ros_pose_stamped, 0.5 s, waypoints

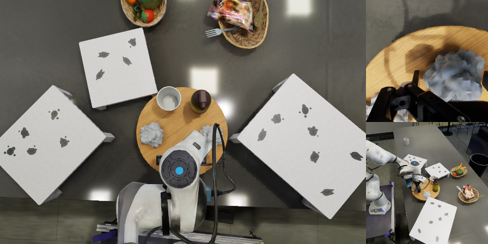R 376 31 79, 0 0 -100, -9 100 0, 87. Camera 425 20 899, 8 2 -100, 8 -100 -1
pose: {position: {x: 0.3759, y: 0.0309, z: 0.0790}, orientation: {x: 0.044, y: -0.999, z: 0.000, w: 0.000}}
gripper: {position: 0.0874}

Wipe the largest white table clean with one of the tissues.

pose: {position: {x: 0.3739, y: 0.0308, z: 0.0767}, orientation: {x: 0.044, y: -0.999, z: 0.000, w: 0.001}}
gripper: {position: 0.0841}
